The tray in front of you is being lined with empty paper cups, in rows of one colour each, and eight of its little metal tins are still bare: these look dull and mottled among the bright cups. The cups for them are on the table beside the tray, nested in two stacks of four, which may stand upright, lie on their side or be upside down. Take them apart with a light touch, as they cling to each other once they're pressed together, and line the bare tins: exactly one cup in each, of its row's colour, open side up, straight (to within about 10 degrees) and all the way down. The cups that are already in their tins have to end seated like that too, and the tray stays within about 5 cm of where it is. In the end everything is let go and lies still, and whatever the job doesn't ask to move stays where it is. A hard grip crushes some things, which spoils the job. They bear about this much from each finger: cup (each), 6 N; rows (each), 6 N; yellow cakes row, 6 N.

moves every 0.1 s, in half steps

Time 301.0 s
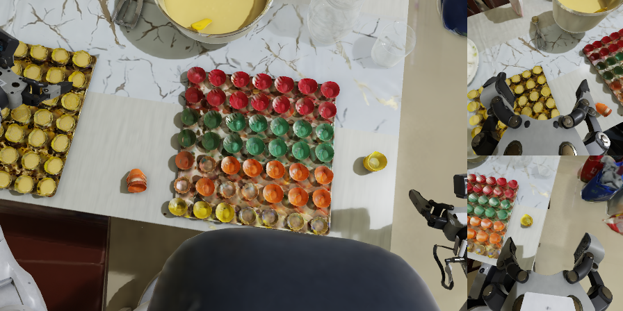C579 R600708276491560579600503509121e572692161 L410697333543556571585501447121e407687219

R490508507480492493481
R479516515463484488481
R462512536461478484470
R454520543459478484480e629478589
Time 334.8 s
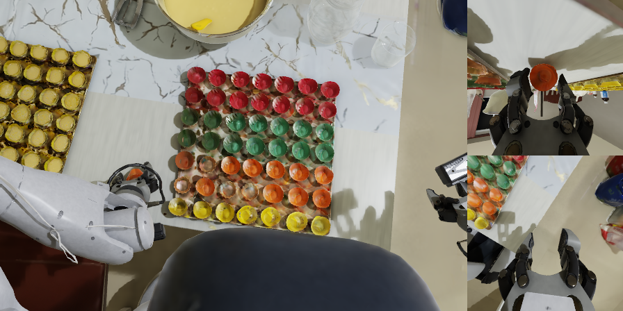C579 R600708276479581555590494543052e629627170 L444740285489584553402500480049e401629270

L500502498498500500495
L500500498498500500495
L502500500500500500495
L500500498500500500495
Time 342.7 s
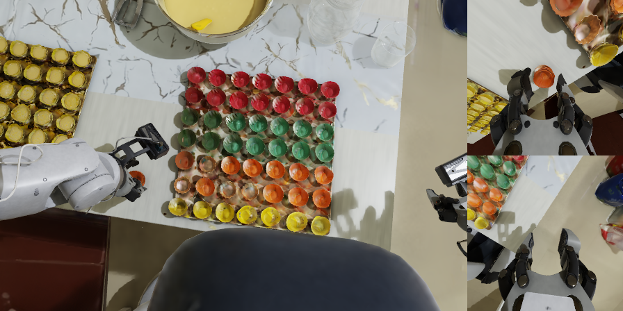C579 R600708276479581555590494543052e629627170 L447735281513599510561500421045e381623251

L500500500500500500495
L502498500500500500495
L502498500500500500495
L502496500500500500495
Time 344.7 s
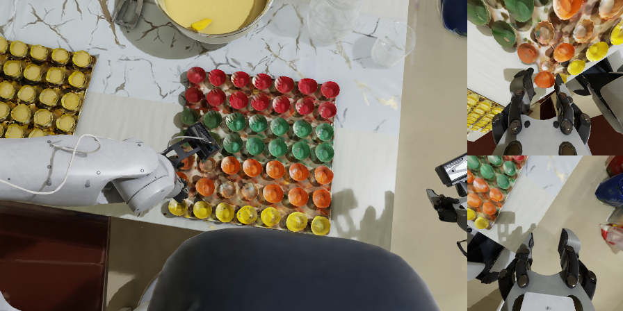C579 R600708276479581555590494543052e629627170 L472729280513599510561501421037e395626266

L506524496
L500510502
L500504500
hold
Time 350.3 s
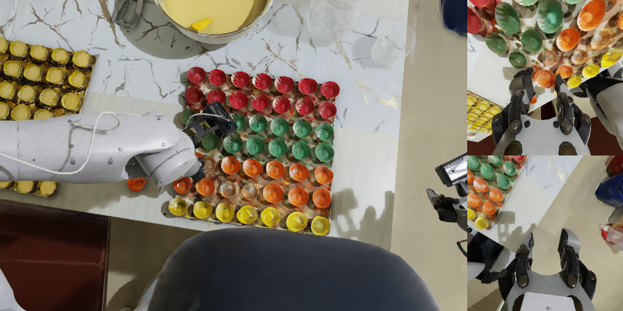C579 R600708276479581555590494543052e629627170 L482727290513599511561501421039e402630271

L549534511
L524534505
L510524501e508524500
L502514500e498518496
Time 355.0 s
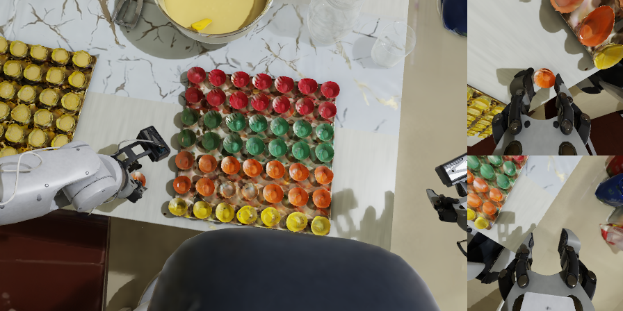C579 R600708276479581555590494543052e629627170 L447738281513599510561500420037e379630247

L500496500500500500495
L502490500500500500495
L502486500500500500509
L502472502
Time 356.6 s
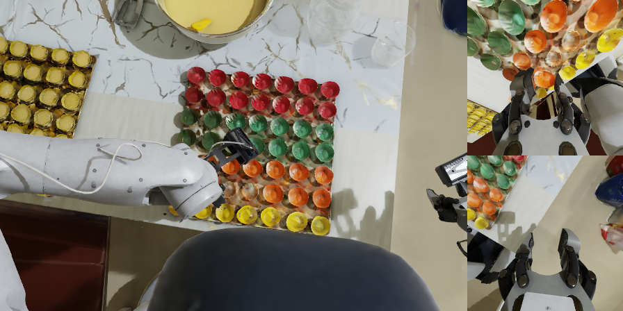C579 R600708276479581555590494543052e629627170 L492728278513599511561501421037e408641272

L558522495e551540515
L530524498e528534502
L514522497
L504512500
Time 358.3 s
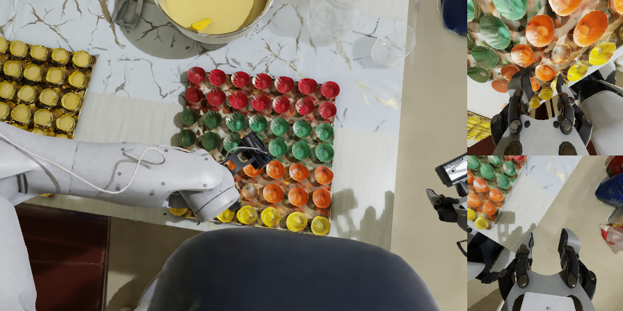C579 R600708276479581555590494543052e629627170 L497733277513599510561500421044e412646272

L450478507
L429486508e428488464
L401494511500498500505e409486445
L388498506498498500505
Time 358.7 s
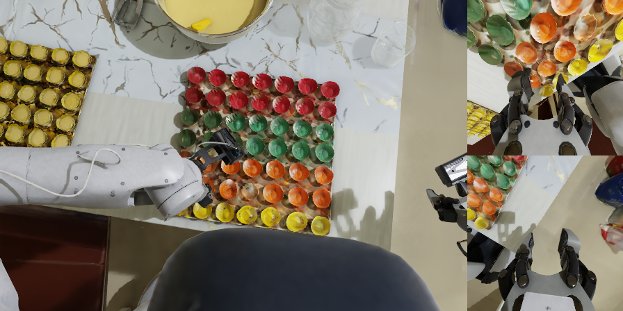C579 R600708276479581555590494543052e629627170 L481731278513599510560500420047e398642264

L381500509500498500506
L379500509
L387500510
L397500510
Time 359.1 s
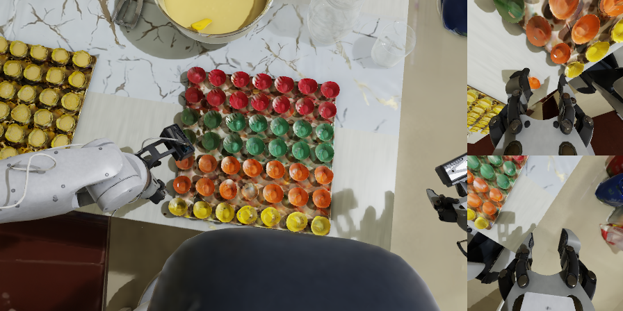C579 R600708276479581555590494543052e629627170 L458731280514599510560500420051e382635250

L421510508
L440518507e476498459
L464522502e489506477
L484522501
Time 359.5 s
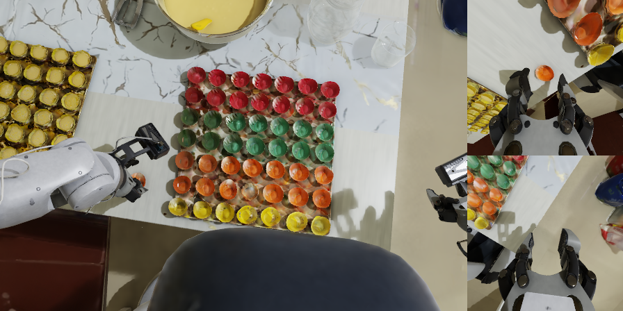C579 R600708276479581555590494543052e629627170 L447734281513599510561500421051e377634242

L496512500
L498506498
hold
hold
L500510498
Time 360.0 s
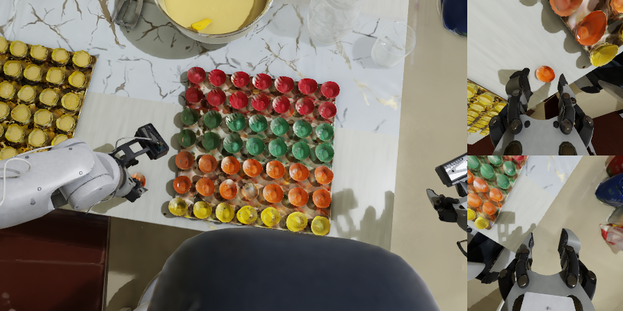C579 R600708276479581555590494543052e629627170 L447735281513599510561500421051e377634243

L502518496
L502524496500500500495
L502524498500500500495
L498518498500500502495
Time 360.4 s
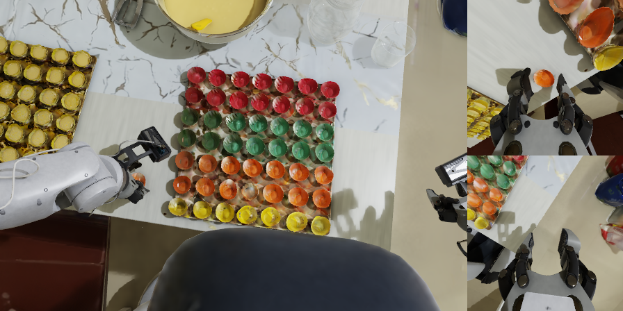C579 R600708276479581555590494543052e629627170 L448739281513599511561500420047e378636244

L498512500
L500506500500500500495
L500502500500500500495
L500500500498500500495
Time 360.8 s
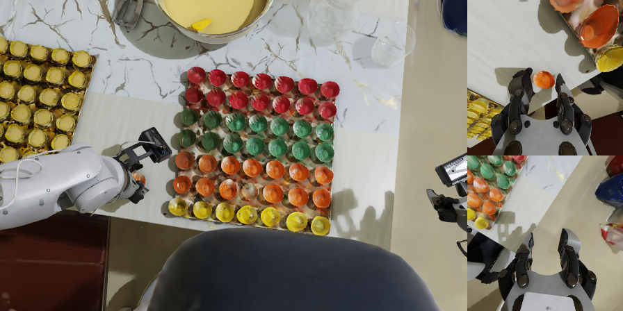C579 R600708276479581555590494543052e629627170 L448740281513599511561501420042e378636244

L498500500498500500495
L498498500500498500495
L500496500500498500495
L500496500500500500495
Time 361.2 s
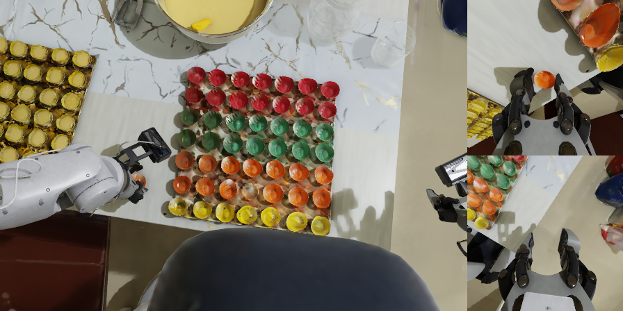C579 R600708276479581555590494543052e629627170 L448740280513599510561500421037e378636244

L500496502500500500495
L500490502500500500495
L502484502500500500509
L502470500
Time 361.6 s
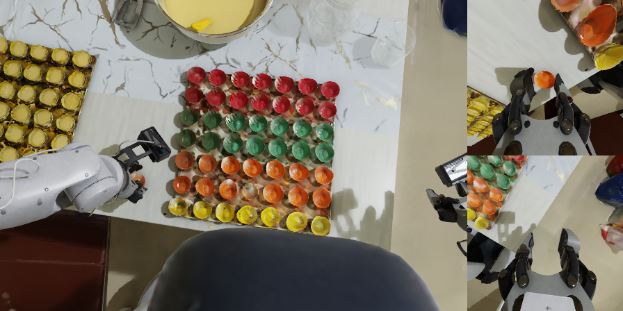C579 R600708276479581555590494543052e629627170 L447738280513599510561500421036e378635244

L502458500
L524448501
L546444501
L578462498
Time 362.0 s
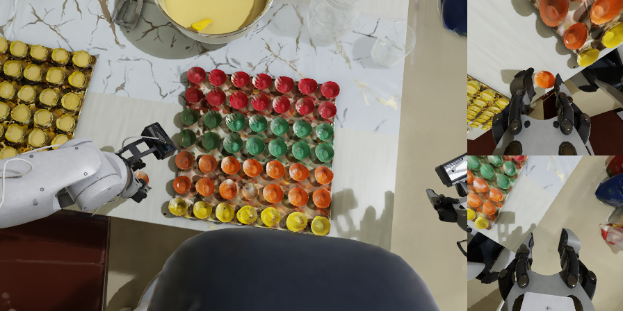C579 R600708276479581555590494543052e629627170 L453729280512599510562500421037e379635246

L598484495
L609494490e556550565
L607496492e565554560
L607500490
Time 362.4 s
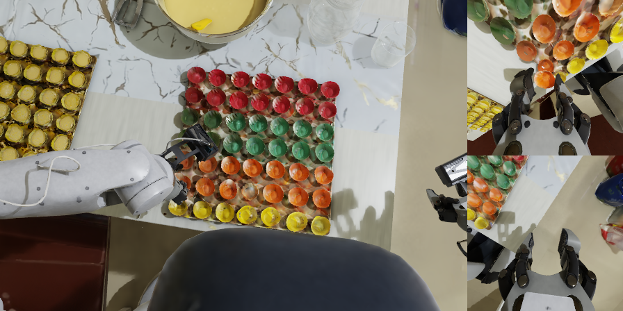C579 R600708276479581555590494543052e629627170 L474728279512599510562501421037e391643258

L605500490
L605500492
L605500494
L602498496
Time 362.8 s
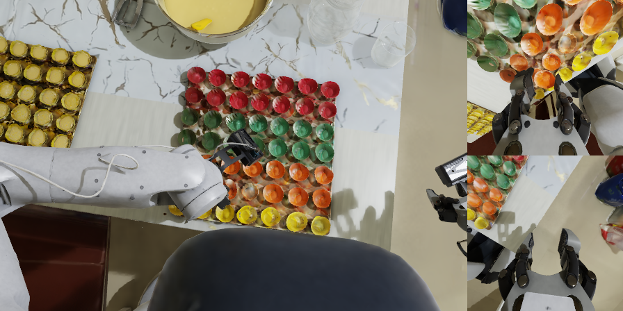C579 R600708276479581555590494543052e629627170 L495728277513599510561500421037e408650269

L600498496
L578510496
L560520497
L530524498
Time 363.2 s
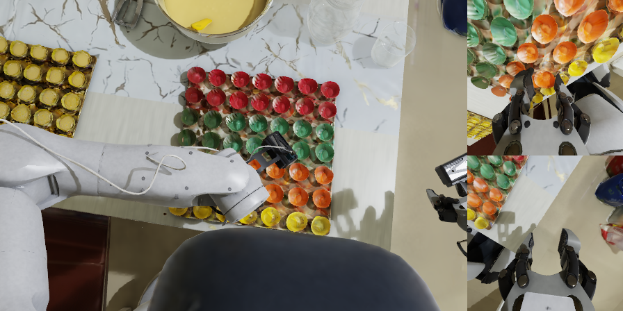C579 R600708276479581555590494543052e629627170 L509730276513599510561500421037e422654273

L512522497
L502514500
L500504498
hold
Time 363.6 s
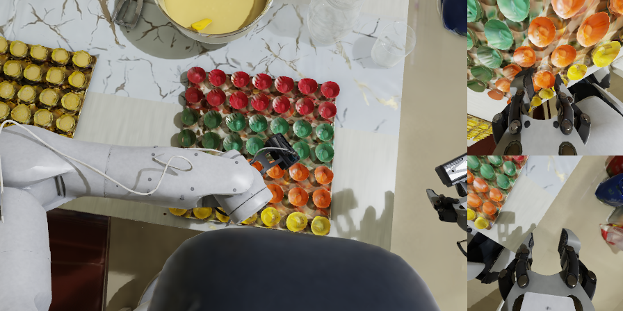C579 R600708276479581555590494543052e629627170 L510733276513599510561500421037e424655273

hold
L502510498
L502518498
L502522498
L502520498
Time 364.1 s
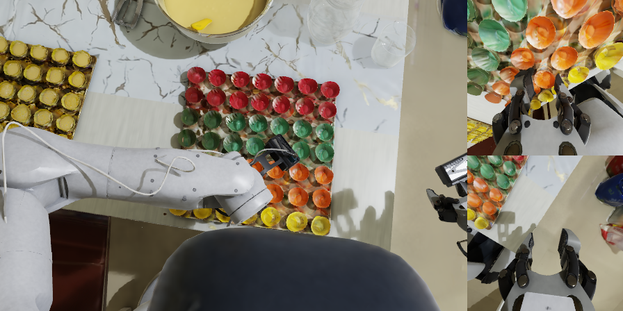C579 R600708276479581555590494543052e629627170 L511735276513599510561500421037e424656273

L500514498500500500514
L500508498500500500507
L500494500
L500482500
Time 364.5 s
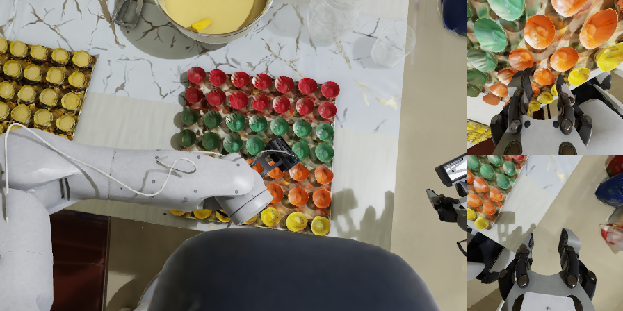C579 R600708276479581555590494543052e629627170 L511736276513599510561500421044e424657272

L498464502
L496452506
L473446519504498494500
L452444529508496492500
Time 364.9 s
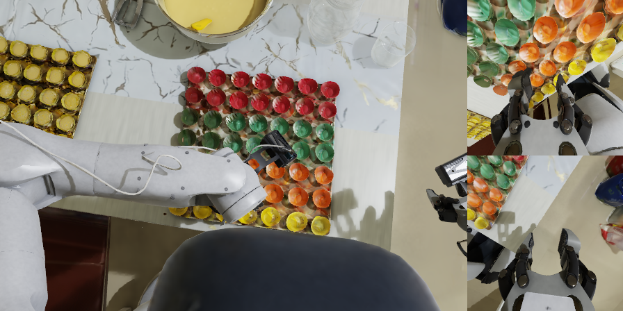C579 R600708276479581555590494543052e629627170 L509728277514598511561500421044e421653273

L430452542508494494500
L421460548508496492500
L411468553508494492505
L409472551506494494505
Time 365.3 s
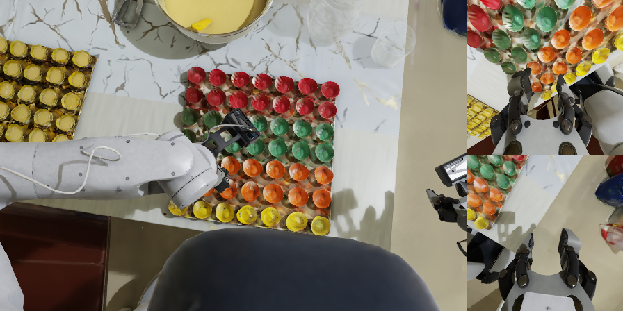C579 R600708276479581555590494543052e629627170 L490720287519597518564502423047e401645266

L411472551508494494505
L411472553508494492500
L411474551506496492500
L409474553508494494500e440478433
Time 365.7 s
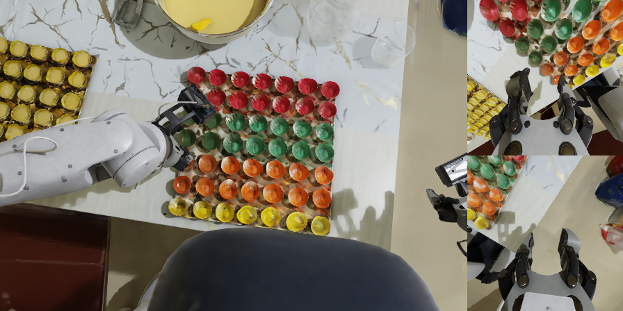C579 R600708276479581555590494543052e629627170 L475716296523595522565502424050e387639256

L409474551508492494500e448480433
L409476551506492494500
L419480546506492494500
L432482540508494494500
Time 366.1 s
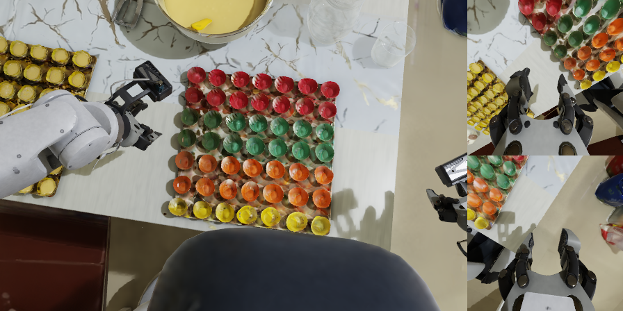C579 R600708276479581555590494543052e629627170 L456710307527592529568504427050e377634243

L453488525506494494500
L465492518506494494500
L483496509504498496500
L492500504
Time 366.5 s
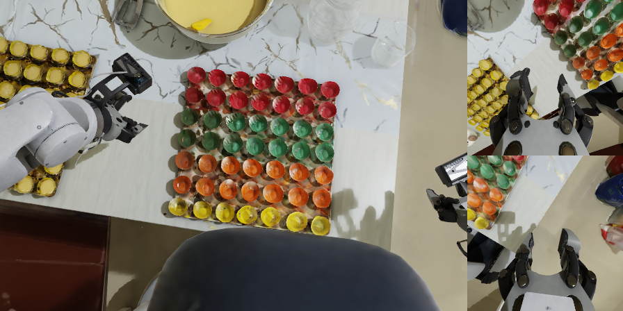C579 R600708276479581555590494543052e629627170 L451709310528590533570504429050e375631238

hold
hold
hold
hold
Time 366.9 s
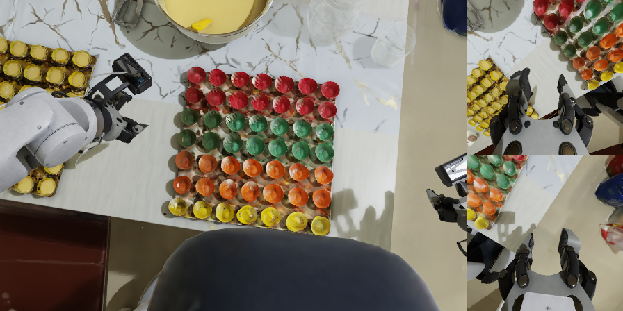C579 R600708276479581555590494543052e629627170 L451709310529590533570504429050e375631238

hold
hold
hold
hold
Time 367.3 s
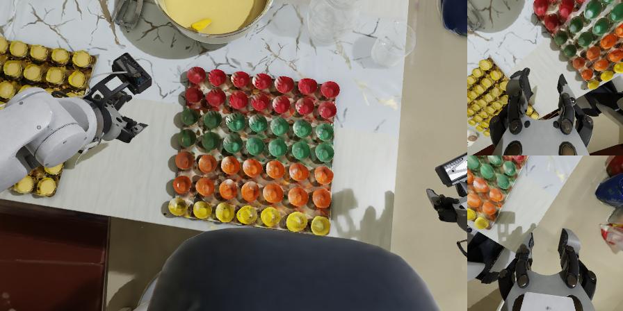C579 R600708276479581555590494543052e629627170 L451709310529590533570504429050e375631238

hold
hold
hold
hold
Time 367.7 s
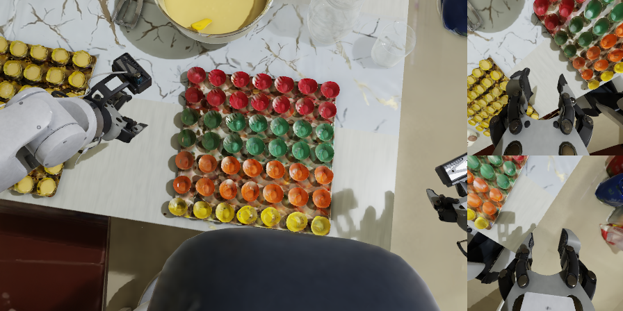C579 R600708276479581555590494543052e629627170 L451709310529590533570504429050e375631238

done
